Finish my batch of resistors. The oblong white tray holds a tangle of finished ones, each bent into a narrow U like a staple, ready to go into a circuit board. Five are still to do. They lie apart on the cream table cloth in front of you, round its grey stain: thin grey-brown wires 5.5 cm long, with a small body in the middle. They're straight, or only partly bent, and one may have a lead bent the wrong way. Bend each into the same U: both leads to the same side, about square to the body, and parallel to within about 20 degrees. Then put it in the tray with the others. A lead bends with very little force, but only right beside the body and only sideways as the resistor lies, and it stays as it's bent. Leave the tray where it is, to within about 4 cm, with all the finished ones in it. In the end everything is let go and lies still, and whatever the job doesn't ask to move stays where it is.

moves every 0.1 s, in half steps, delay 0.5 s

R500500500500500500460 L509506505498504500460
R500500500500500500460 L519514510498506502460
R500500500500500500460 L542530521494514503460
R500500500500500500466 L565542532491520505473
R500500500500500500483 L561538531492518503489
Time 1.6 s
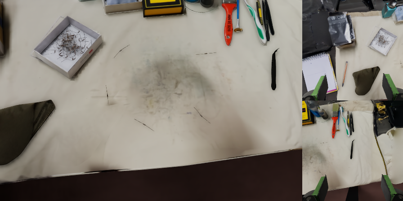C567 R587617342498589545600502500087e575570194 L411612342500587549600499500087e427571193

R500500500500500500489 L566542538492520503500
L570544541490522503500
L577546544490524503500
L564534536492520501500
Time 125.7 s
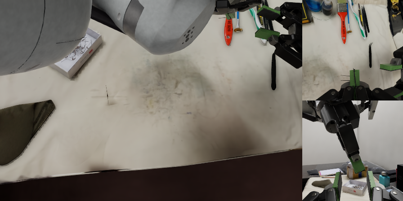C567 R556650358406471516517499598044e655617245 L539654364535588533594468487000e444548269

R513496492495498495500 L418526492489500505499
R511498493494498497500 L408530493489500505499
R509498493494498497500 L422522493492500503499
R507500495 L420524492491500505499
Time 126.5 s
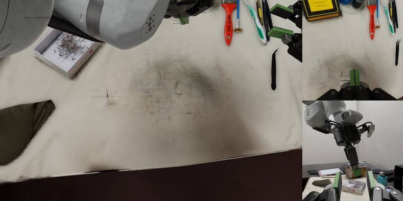C567 R561648357406471516518498598044e654615242 L517664368528592527596474491000e440547271

R503500494 L422528493491498505499
R501502494 L412534495489500505499
R498502496 L428526495491500505499
R497502496 L426528497491498505499
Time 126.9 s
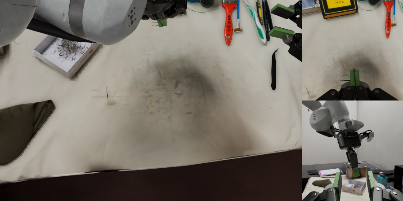C567 R561648357406471516518499598044e654615242 L507669370525594524597476493000e439547272

R495502495 L424532499491498505499
R495502495 L415540502489498507499
R496500498 L429536502491498505499
L427540505493498507499
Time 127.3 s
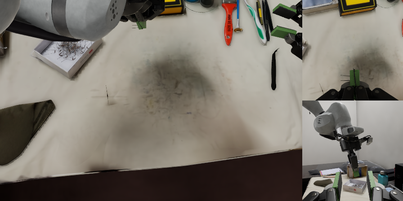C567 R562648357405472517517500598044e654614242 L496673371522595520597479494000e437547273

L425542507493498509499
L414548508491498509499
L429540506491498507499
L427542507491498507499
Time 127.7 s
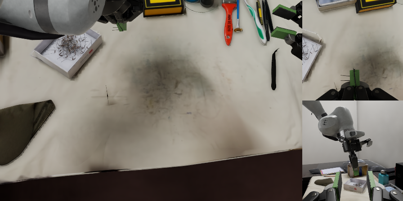C567 R561648357405473516517500599044e654613242 L484677372520597516598481495000e437547274

L426544511491498509499
L422548513491496509499
L426556515491496509499
L438558517493498507499
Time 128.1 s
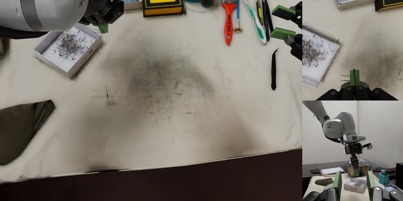C567 R561648356405473516517500599044e654613242 L475682373517598513599484496000e437548277

L450556514493498507499
L466546512495498505499
L481540510
L491536507
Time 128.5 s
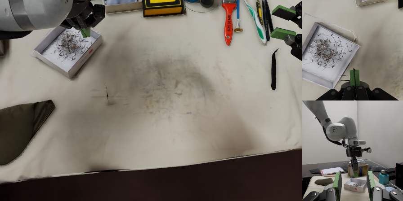C567 R561648356405473516517500599044e654613242 L464688374514599510599486498000e439550280

L493534507
L493530507
L491528509
L491522509
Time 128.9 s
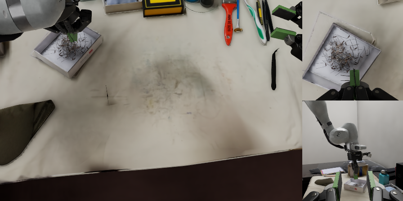C567 R561648356405473516517500599044e654613241 L458695375512599507599488499000e442552285

L493522507
L493522507
L493522507
L493518507
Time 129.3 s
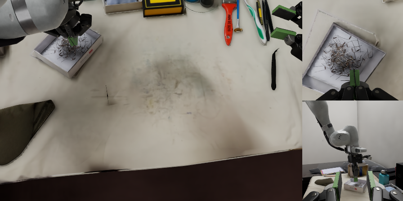C567 R561648356405473516517500599044e654613241 L458698375512599506599488499000e444554288

L493514507
L493510507
L493506507
L495506505
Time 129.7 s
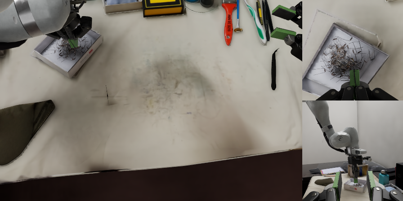C567 R561648356405473516517500599044e654613241 L458701375512599506599488499000e445555289

L496504503
hold
hold
hold
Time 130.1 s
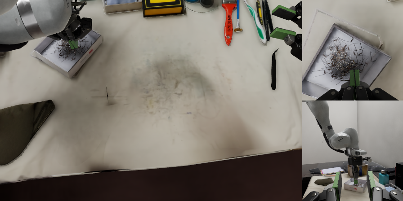C567 R561648357405473516517500599044e654613241 L457702376511599507599489499000e446556290

hold
hold
hold
hold
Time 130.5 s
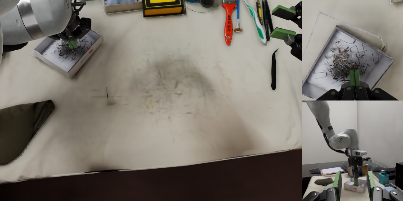C567 R561648357405473516517500599044e654614241 L457703376511599507599489499000e446556291

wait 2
R500502500500500500491 L502498500500500502516
R500502500500500500491 L502496500500500502516
R500502500500500500491 L502498498500500502516
L500498498
L500486496
L500474496
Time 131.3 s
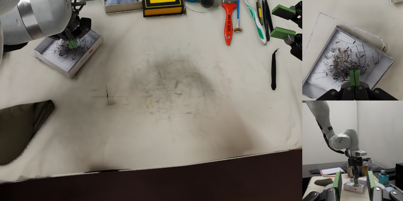C567 R561648357405472516517500599044e654614241 L457702376511599507599489499000e446556291

L508458485494500501527
L514442471488498503527
L529440443477494503527
L542444422469492504514
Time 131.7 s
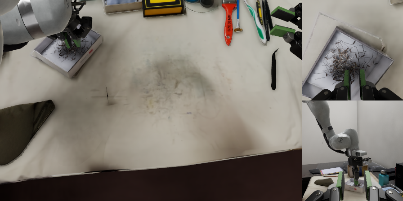C567 R561648357405472516517500599035e654614241 L457702377511599507599489499016e446556290

L534458432475492503500
L535476428473492505500
L532492421469492506500
L532498419467492508500
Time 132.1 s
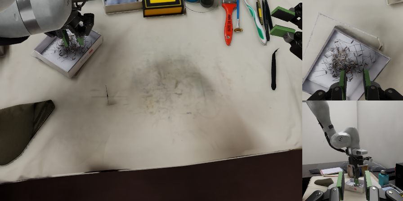C567 R561648357405472516517500599035e654614241 L459699375509600503600491500042e445555289

L538502418465492510500
L542506418462492512500
L539510424464492512500
L534522436468492512500
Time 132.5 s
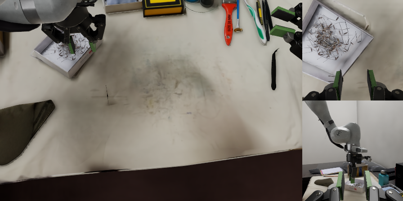C567 R561648357405472516517500599035e654614241 L467695363509599487599492506043e444553285

L529530445473492511500
L528532453477492509500
L520526466483494508500
L515524476487494507500
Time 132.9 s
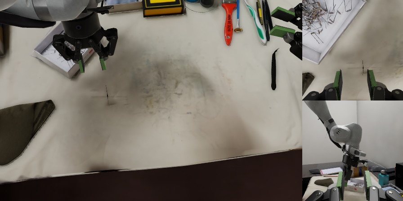C567 R561648357405472516517500599035e654614241 L473696351508595470599495511043e447554285

L512522483489494505500
L510520485492496503500
L508518487492496503500
L507516489492496503500
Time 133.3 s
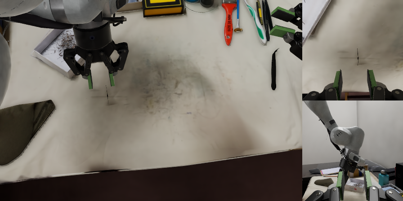C567 R561648357405472516517500599035e654614241 L477700345505592461599499513043e450556287

L505516491494496503500
L503518492494496501500
L503516494
L500512496
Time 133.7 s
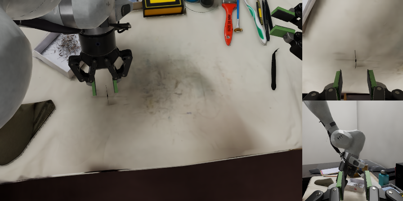C567 R561648357405472516517500599035e654614241 L478703343505591459599501514043e453558289

L500508498
hold
hold
hold
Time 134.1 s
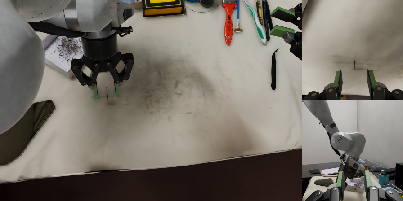C567 R561648357405472516517500599035e654614241 L479706342505590457599502515043e454559290

hold
hold
hold
hold
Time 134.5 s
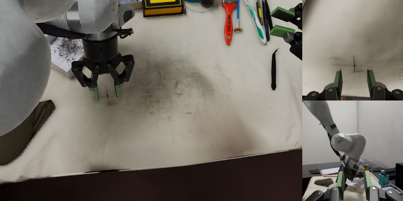C567 R561648357405472516517500599035e654614241 L479707342505590457599502515043e455560291

hold
hold
hold
L500502500500500500473
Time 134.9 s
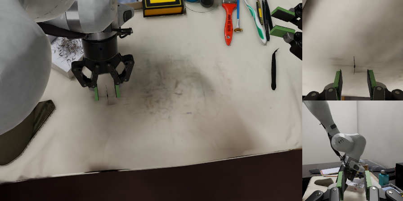C567 R561648357405472516517500599035e654614241 L479707342505590456599502516043e455560291

L502506500500498500473
L502510500500498500473
L500512502500498500489
L500512504
